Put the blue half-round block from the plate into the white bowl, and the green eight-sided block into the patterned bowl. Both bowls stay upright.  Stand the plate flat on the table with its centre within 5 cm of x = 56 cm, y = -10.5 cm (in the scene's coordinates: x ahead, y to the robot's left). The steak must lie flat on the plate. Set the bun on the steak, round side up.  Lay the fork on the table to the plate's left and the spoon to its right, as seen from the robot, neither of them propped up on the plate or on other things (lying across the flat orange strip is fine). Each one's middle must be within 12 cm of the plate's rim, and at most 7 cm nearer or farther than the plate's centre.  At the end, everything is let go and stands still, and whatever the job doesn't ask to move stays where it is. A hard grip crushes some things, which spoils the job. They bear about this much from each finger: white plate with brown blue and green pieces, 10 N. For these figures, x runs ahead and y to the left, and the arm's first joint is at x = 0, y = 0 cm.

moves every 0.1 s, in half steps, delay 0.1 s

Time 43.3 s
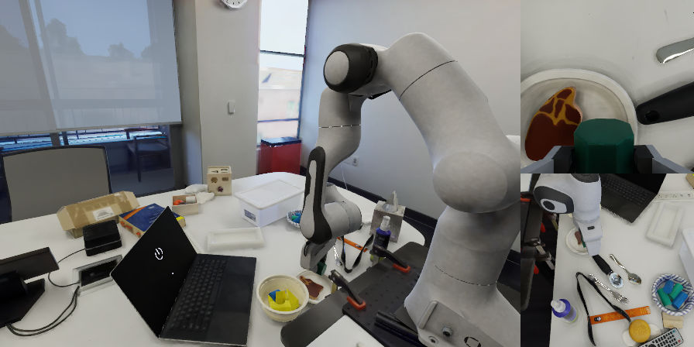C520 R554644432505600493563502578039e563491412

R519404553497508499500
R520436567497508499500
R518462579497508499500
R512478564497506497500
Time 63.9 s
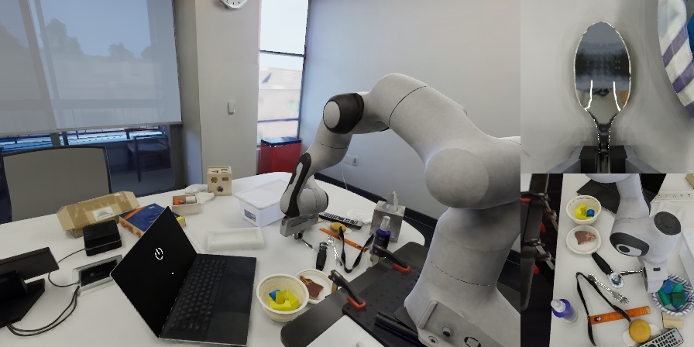C520 R547662492500600500579500561009e569520428

hold
R499498498500500500514
R499498498500500500513
R499498498500500500509
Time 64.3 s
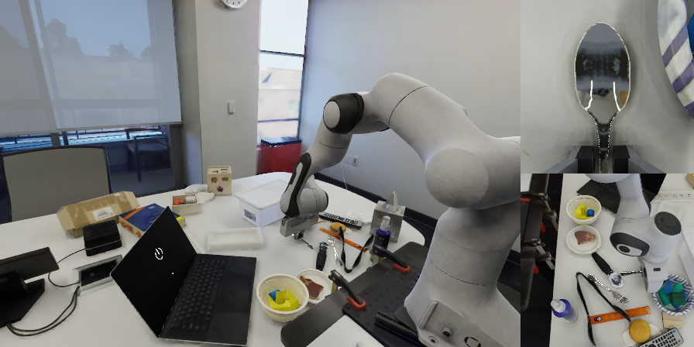C520 R547662492500600499579500561022e569520428

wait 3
R501478497
R501458497
R503414492
R506374483500502500500
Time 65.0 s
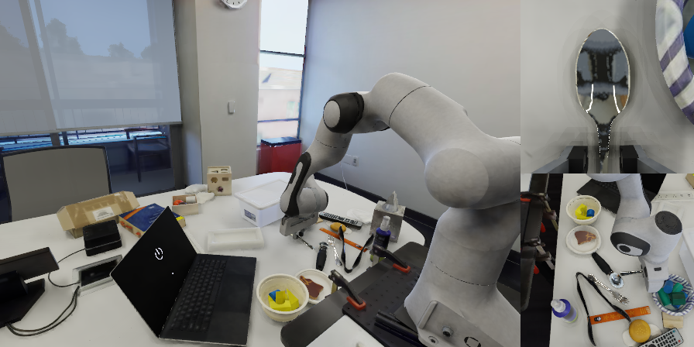C520 R546661493500600500579500561022e569518427

R513360450499516498500
R519360417499530496500
R523396388497544493495
R522432371498554490495
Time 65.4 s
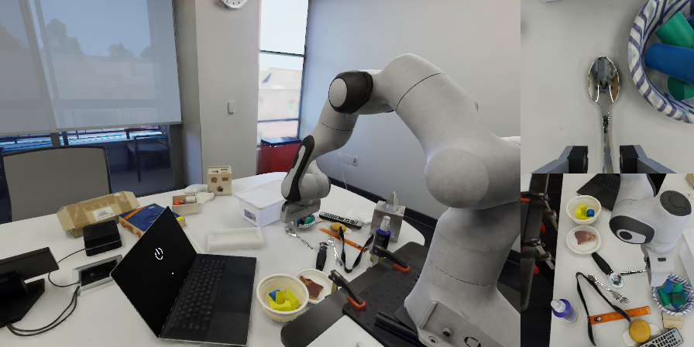C520 R546645490500600500583500556020e570505424

R515462397499542492492
R515480402503544492493
R517486407504550494494
R518488431505542496500
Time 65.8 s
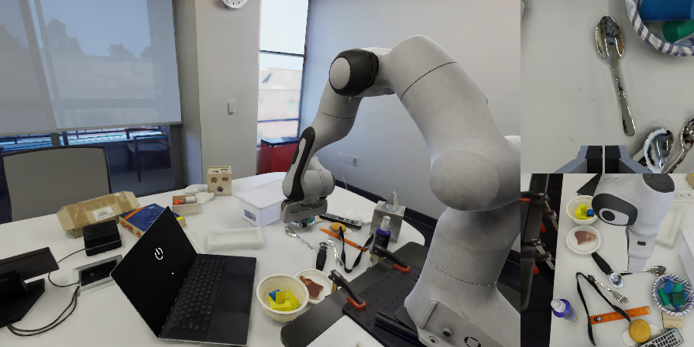C520 R548640474504600497593497536004e566495416

R519484424504544494500
R519480417506550493500
R516478436507542495500
R516478425506544493500
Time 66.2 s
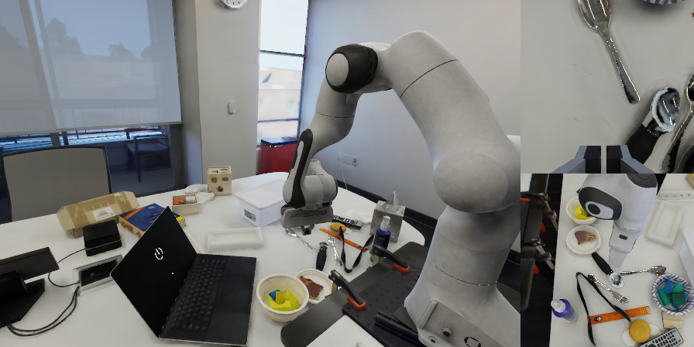C520 R549641465506600496598495521004e563493413

R516476416504550494500
R517478433504542494500
R518476426504544494500
R520476419506550493500
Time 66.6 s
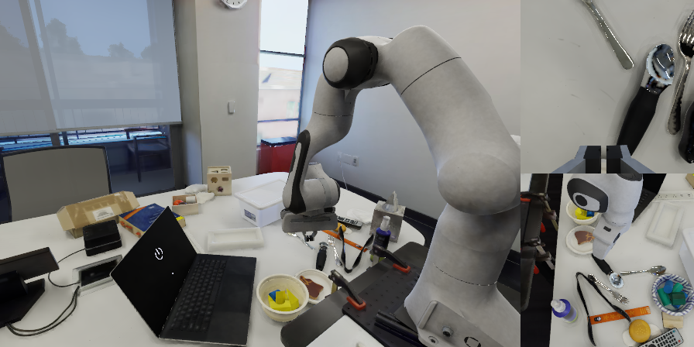C520 R550641454508599493600492501004e560490409

R518478437507540495500
R519478428506544493500
R520478419504550494500
R517478435504542494500
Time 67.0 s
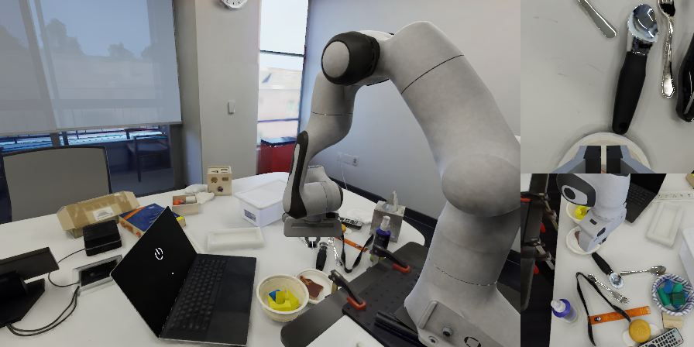C520 R552641444509599490598489481004e557488406

R516480427504544494500
R515484419504548494500
R513484435505540496500
R515506440505536496500
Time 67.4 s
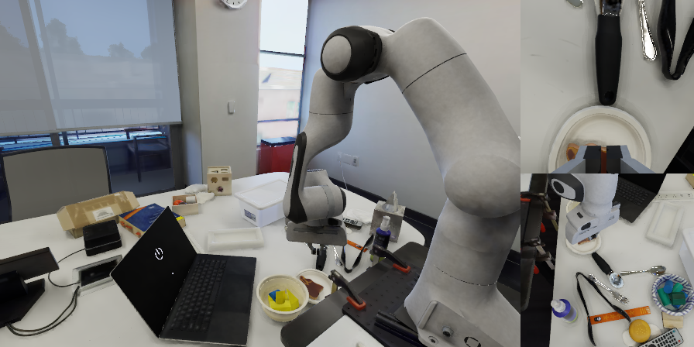C520 R552641435510599487593486466004e556487404

R515522451505534496500
R515536456505534496500
R516532470505526496500
R519542484507518495500
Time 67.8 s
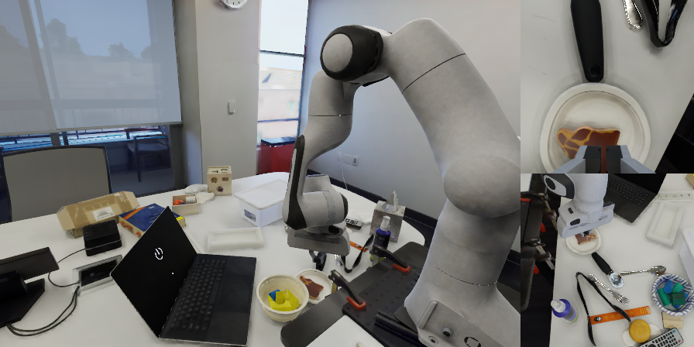C520 R552644426509598485588485455004e555488404

R520544496507514497500
R516544502507512497500
R513542506506512498500
R511540506506512498500
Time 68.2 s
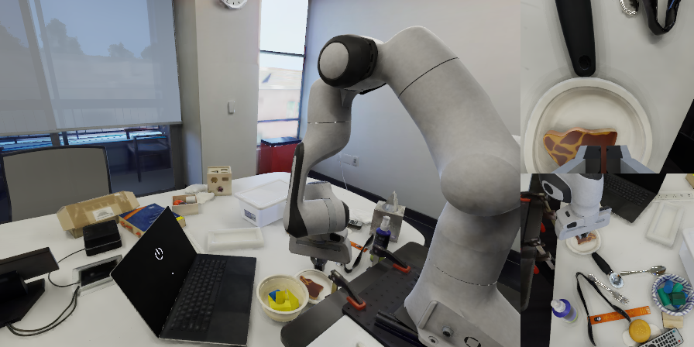C520 R553648425509598485587485453004e555492407

R509530507507510497500
R509528507507510497500
R511526506507508497500
R510528505506508498500
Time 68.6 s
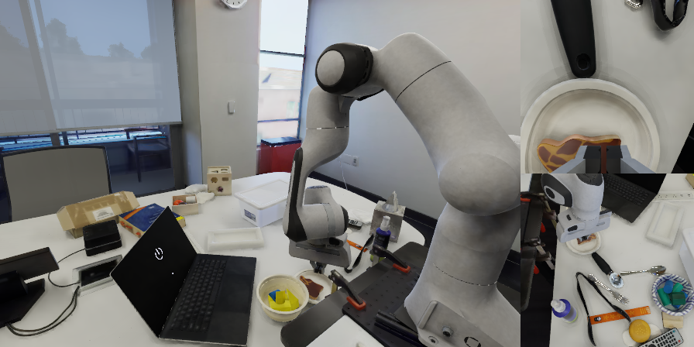C520 R553651425509598485587485453004e555495409

R511530506506510498500
R511524506506510498500
R514520508507508497500
R513514506507508497500
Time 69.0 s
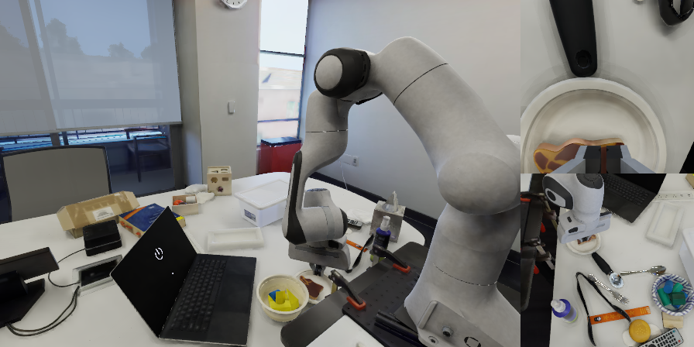C520 R553653425509598485586485452004e555498411

R513512506507508495500
R512510504505508496500
R511508506505508496500
R512508504505508496500
R512508504505508496500
R512510504505508496500
R512510504505508496500
R512510504505508496500
R512510504505508496500
R512510504505508496500
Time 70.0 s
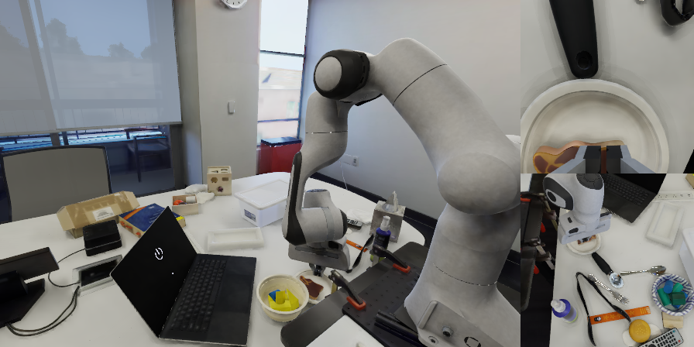C520 R553654425509599485586485452004e555498411

R512508504505506496500
R508506503506502498500
R505504502
hold
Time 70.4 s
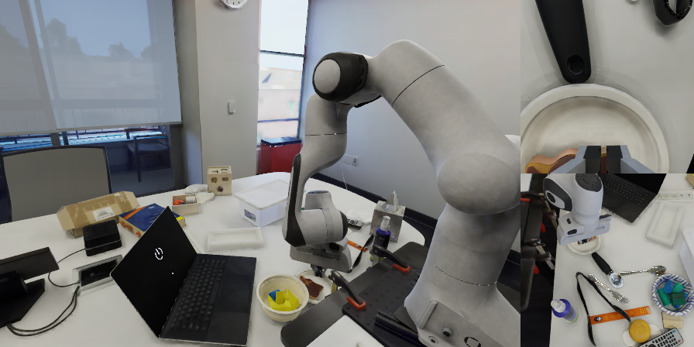C520 R554655425509599486585485449004e554499412

hold
hold
hold
hold
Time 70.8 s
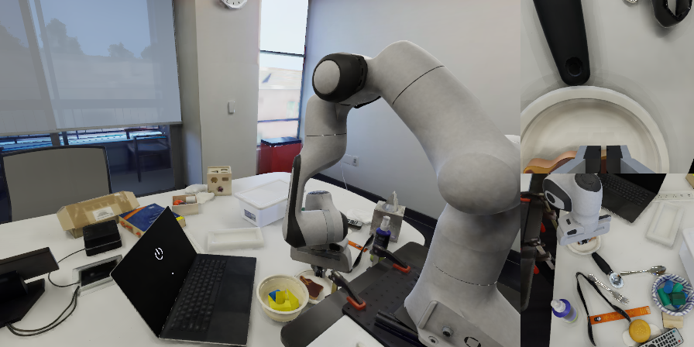C520 R555655426509599487584485449004e554500412

hold
hold
R502512499
R504524500
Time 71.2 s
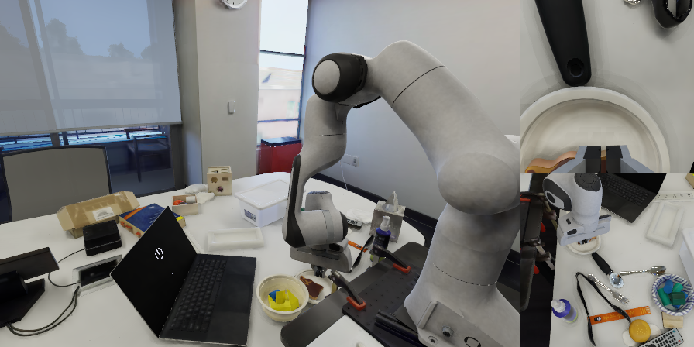C520 R555655426509599488585486449004e554500412

R504534500
R503542503
R501540502
R499534503
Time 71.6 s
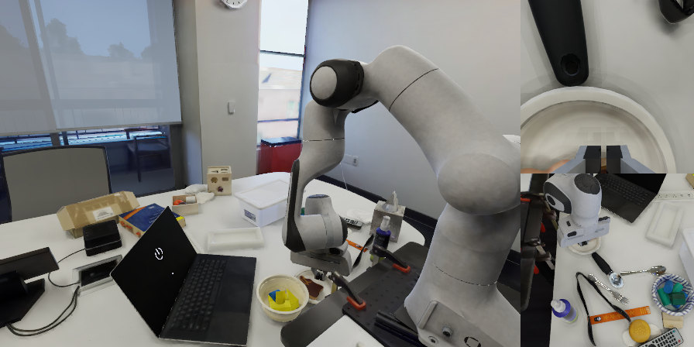C520 R555660425510599488585485449004e553504413

R499528503
R498524505
R495518509
R489518511
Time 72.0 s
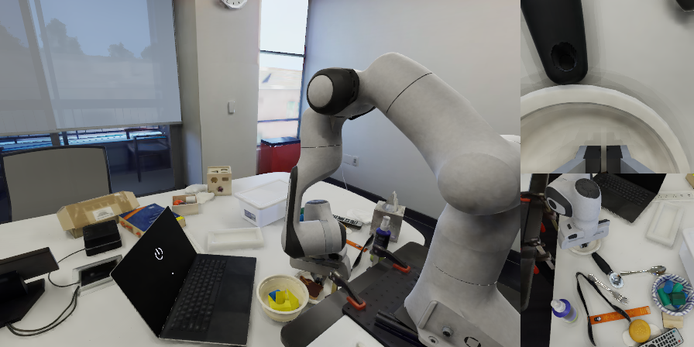C520 R555662425511599488585485450004e552507414

R481518516501502504500
R470520522
R463520527504502505500
R458520529506502504500
R457520528506502504500
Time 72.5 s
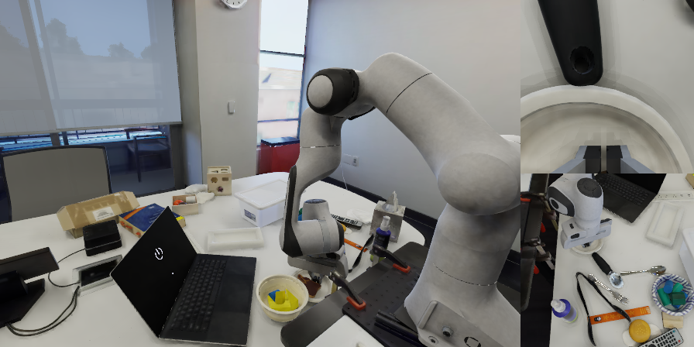C520 R552662427509599490585487449004e552507414

R457520528507502502500
R457522534507502502500
R460522539510502503500
R461522548512504502500
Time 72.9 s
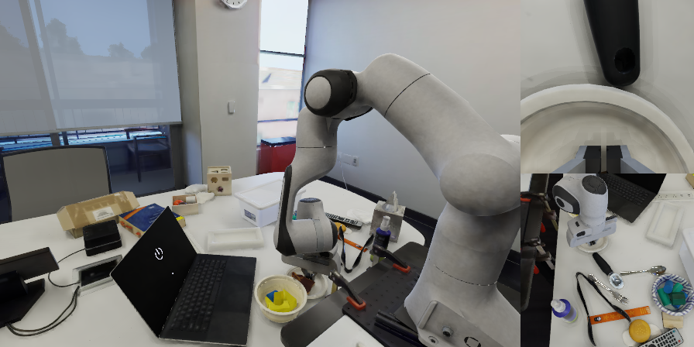C520 R546663431507600494586491450004e550508412

R463522553512504502500
R466522561512504502500
R466522567512504502500
R470522572509504501500
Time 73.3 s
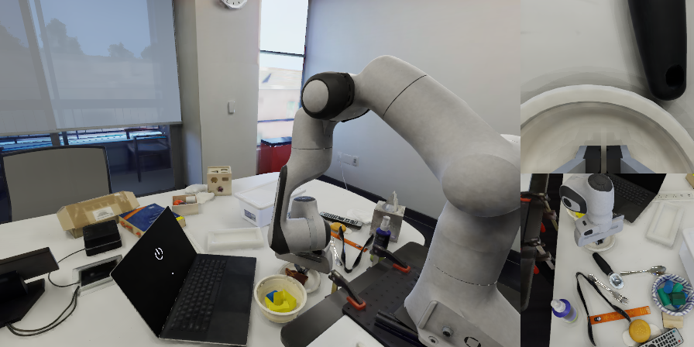C520 R541663437505600499587495450004e548510412

R473522573509506501500
R475522574506506500500
R477522573506506500500
R482522576504504500500
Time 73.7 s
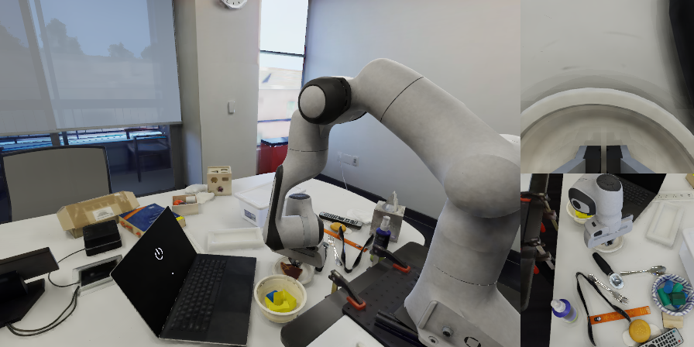C520 R537663448504600505586499450004e546512411

R485522577
R490522577
R494522578
R498522578
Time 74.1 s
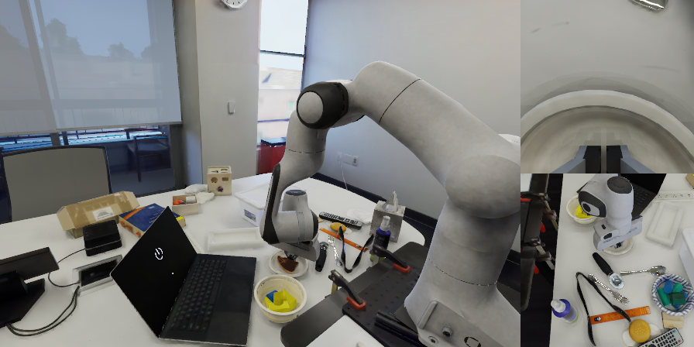C520 R534663458503600507586501449004e546514411

R503522578
R508522576
R512522575
R517522571
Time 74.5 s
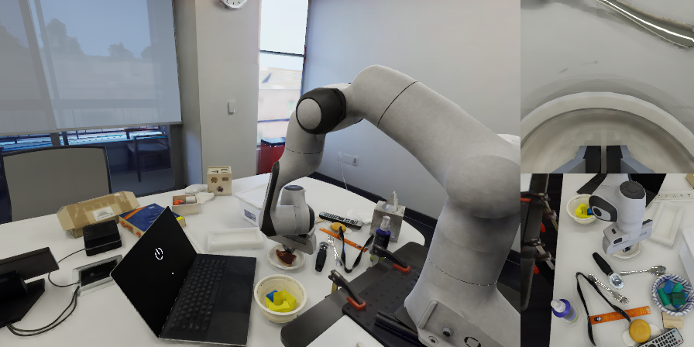C520 R534663467502600507585502448004e546516412

R520522567
R518522551
R521522548
R523520542
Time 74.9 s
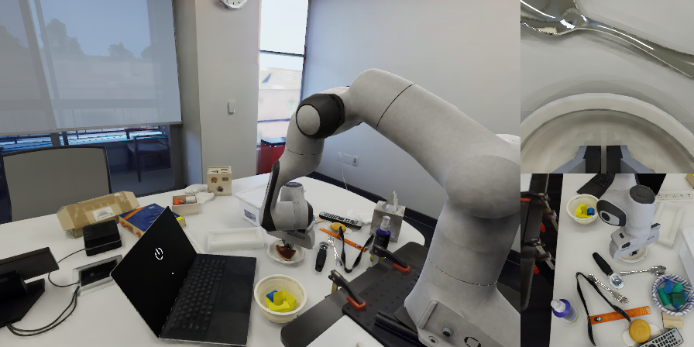C520 R534663474502600508586502448004e547518413

R525520542
R524520538
R525520535
R524520534
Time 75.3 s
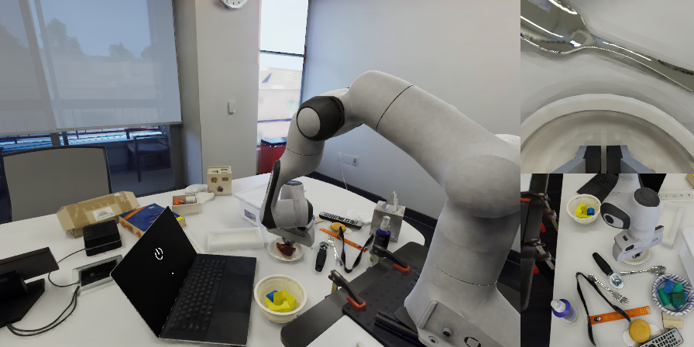C520 R535663478502600508585502448004e547520414

R526520533
R526520533
R526520533
R524520527
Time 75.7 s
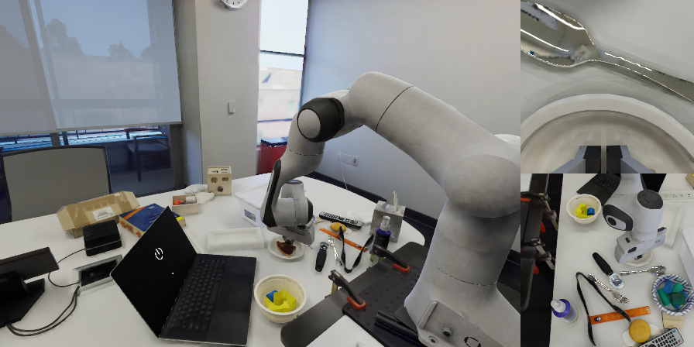C520 R535663480502600508585502448004e548520415

R523520521
R522520517496500495500
R521520515496500495500
R521520515496500495500
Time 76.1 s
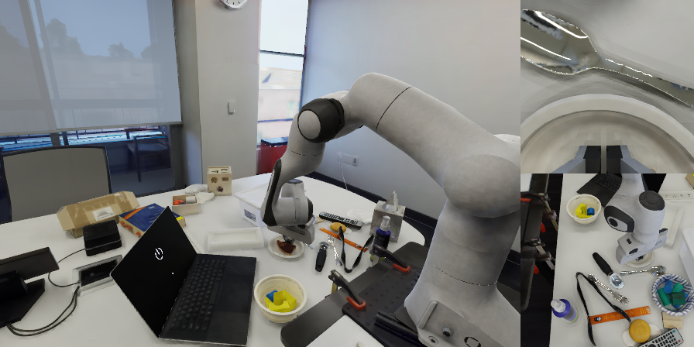C520 R535663481502600508585502448004e548520415

R521520515496500495500
R521520515498500494500
R521518515498500494500
R521518515
R521518515
R521518515498500494500
R521518515
R521520515498500494500
R520500513498500494500
R520480512498500494500
R517440506498500494500
R513398501496500495500
R525362492496494495500
R536336477492490497500
R540364469490492497510
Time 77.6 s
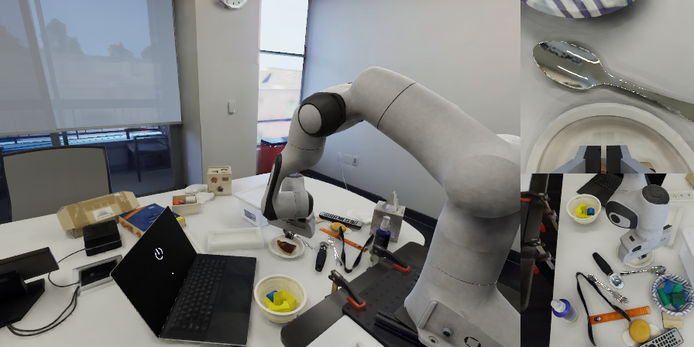C520 R536655484502599510586503449004e549515414

R567398463488486498510
R590434460488478496506
R608456462488474496500
R615470465488472498500
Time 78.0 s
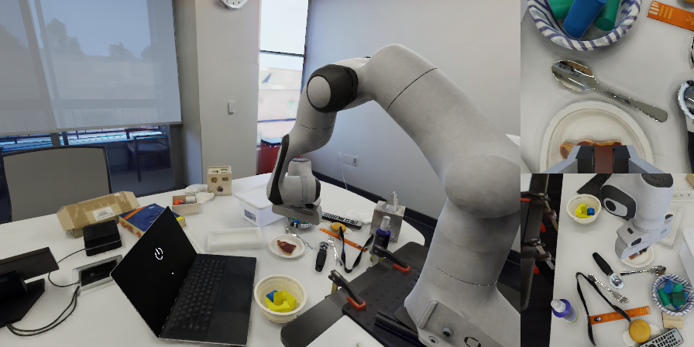C520 R544642481502600507590501457013e554501412

R615472470492470501500
R609470472493470503500
R605468472493468503500
R602468471493468503500
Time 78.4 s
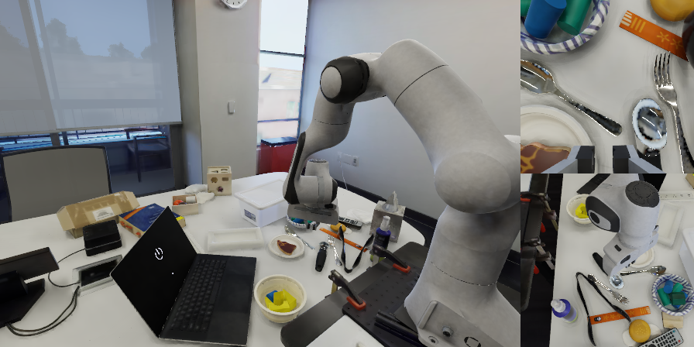C520 R558642479502600505595500469013e563498416

R598468470493468503500
R594480472493470503500
R586488473494472502500
R576496474494476502500
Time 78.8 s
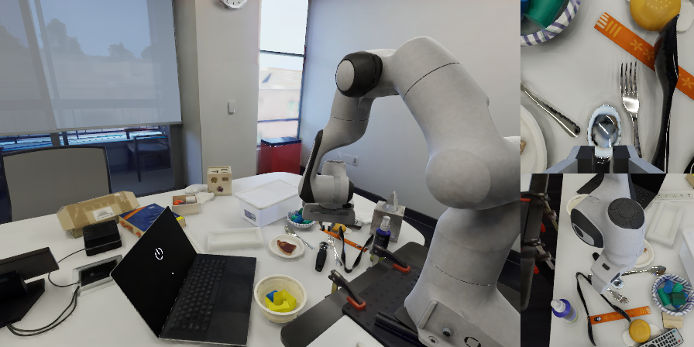C520 R572643476501600502599500483013e574496420

R556494478496482501500
R534504482496488501500
R516510487498492501500
R506516489498494501500
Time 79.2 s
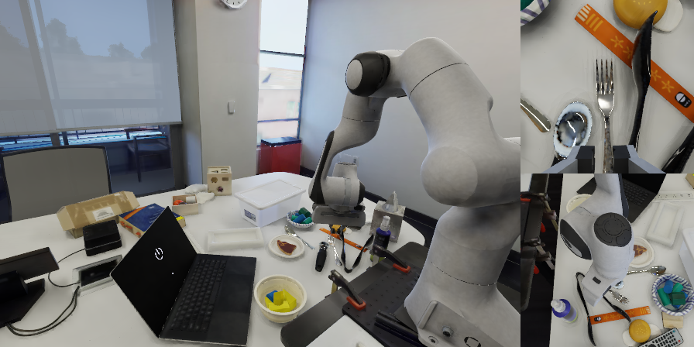C520 R580644474500600500600500491013e580496423

R505520491
R509520494
R511520500
R512518504
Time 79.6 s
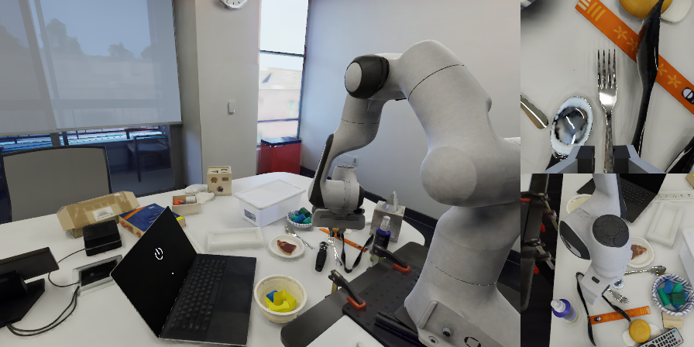C520 R580647473500600500600500492013e580498424

R511520506
R511518506
R509512507
R509506507
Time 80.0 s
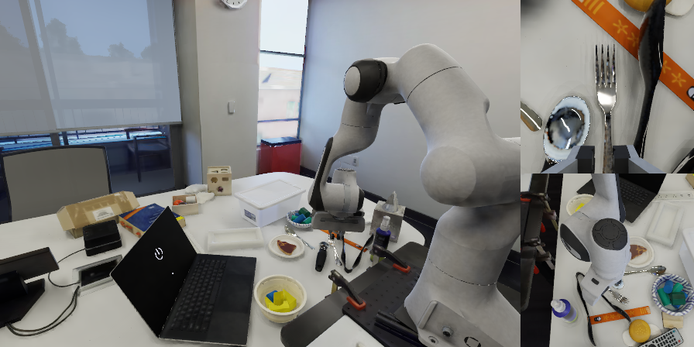C520 R580650472500600500600500491013e580500425

R509502507
R509498507
R509498505
R510498505
R510498505
R510498505
R510498505
R510498505
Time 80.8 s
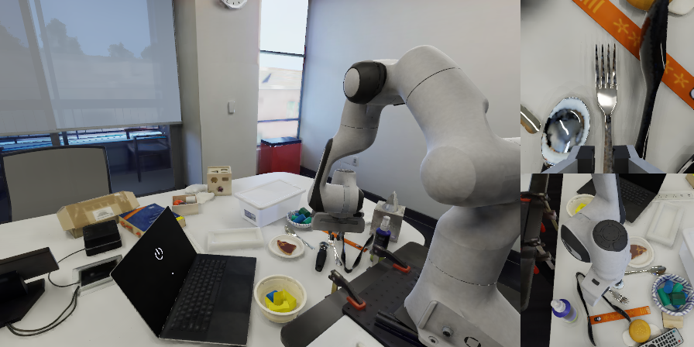C520 R580650473500600500600500492013e581501425

R509498505
R505498502
hold
R496498500
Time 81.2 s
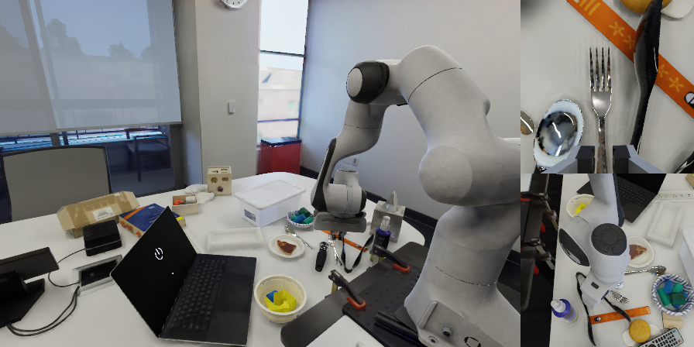C520 R582650473500600500600500493013e583501426

R493498498
R494498500
R496498500
R496498500
R496498500
R496498500
R496498500
R497498499
hold
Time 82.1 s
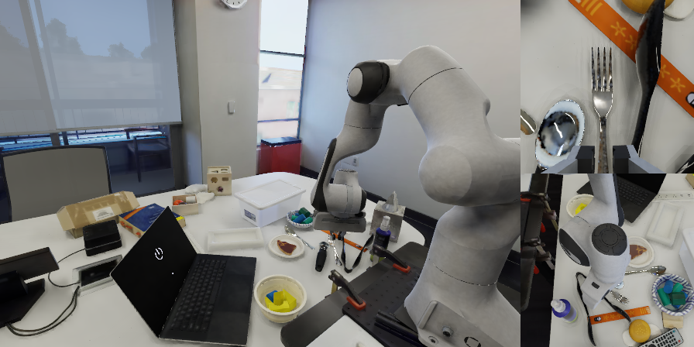C520 R581650473499600500600501493013e583501426

hold
R498510501
R498522501499498498500
R498536501
R499546503
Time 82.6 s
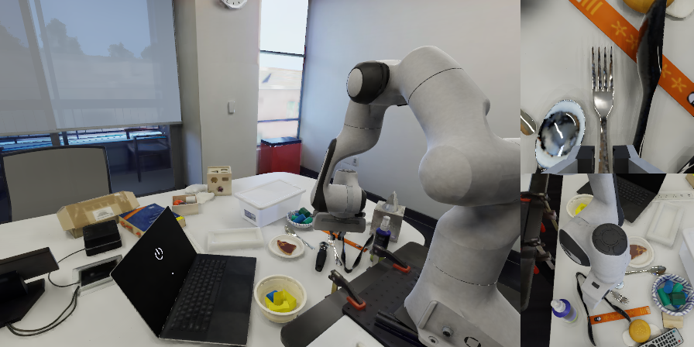C520 R581651473500600500600500494013e583502426

R499550503
R500546504
R500540504
R500532506
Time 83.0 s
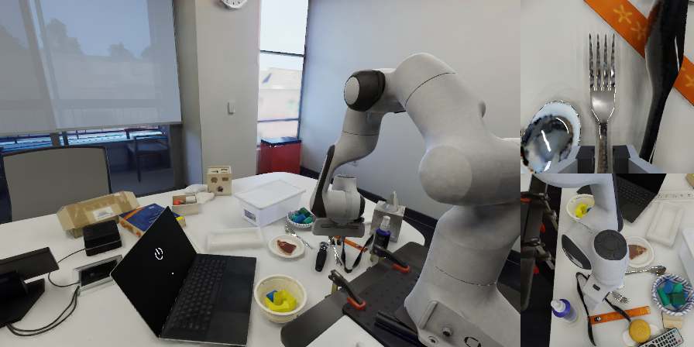C520 R581657473500600499600500494013e582506428

R500526506
R500518506
R500518504
R500520504
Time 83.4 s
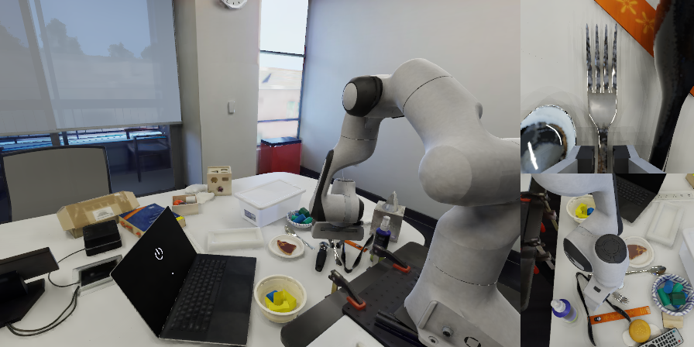C520 R581660473500600499600500494013e582510429

R499516503
R499514503
R501510502
R501508502
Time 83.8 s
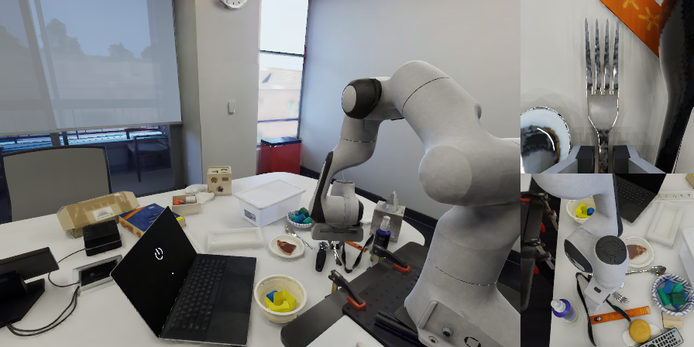C520 R581662473500600499600500494013e582511430

R501506504
R501506504
R501506504
R501506502
R501506502
R501504502
R501504502
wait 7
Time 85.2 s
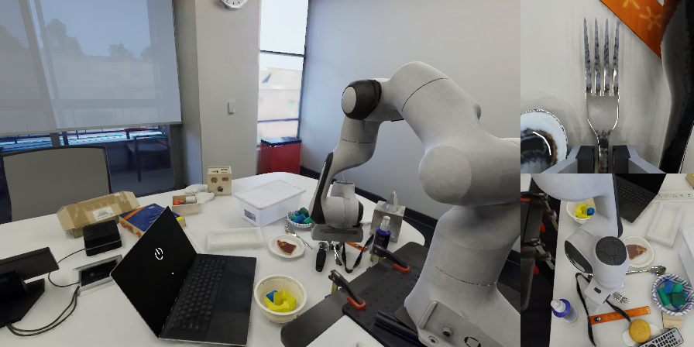C520 R581663474500600499600500494013e582512430

hold
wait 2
R500498500500500500495
R500498500500500500495
R500498500500500500495
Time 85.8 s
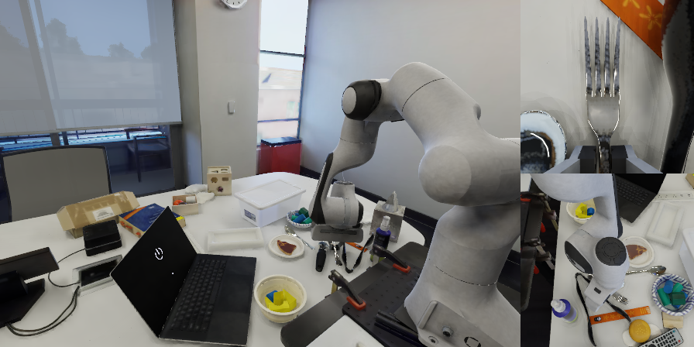C520 R581663474500600500600500494010e582512430

R500498500500500500495
R500498500500500500495
R499478498500500500506
R500458496
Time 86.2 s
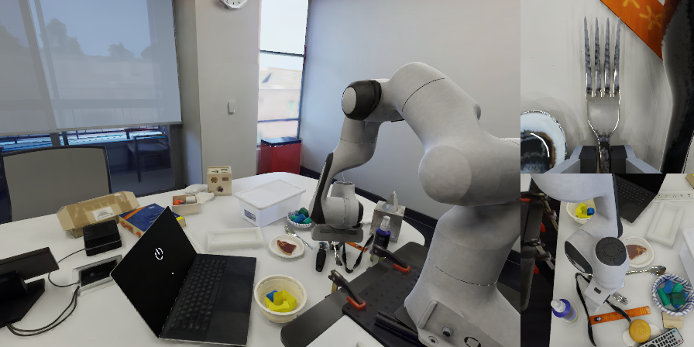C520 R581663474500600500600500494010e582512430

R494416490500498500500
R489376483500496500500
R462376468498486501500
R438392451496478500500
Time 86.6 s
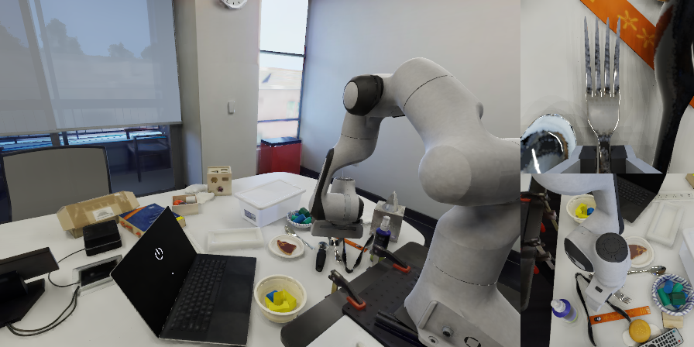C520 R580657476500600502600500495010e582507428

R418418438493474498500
R437448443495480498500
R436468446494478496500
R435478450494476496500
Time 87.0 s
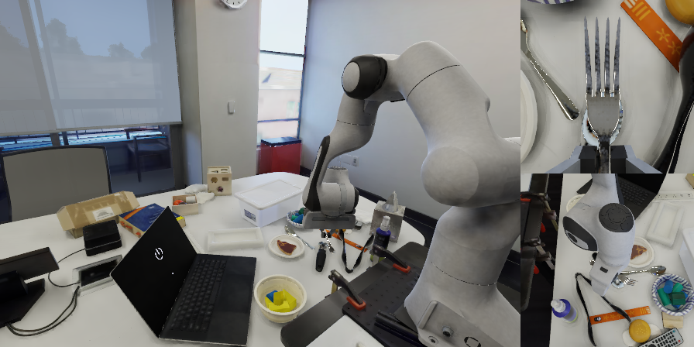C520 R569647471499600502600501506009e577498423

R427480451497474497500
R445480459497480497500
R441478459497478497500
R436478458497476497500
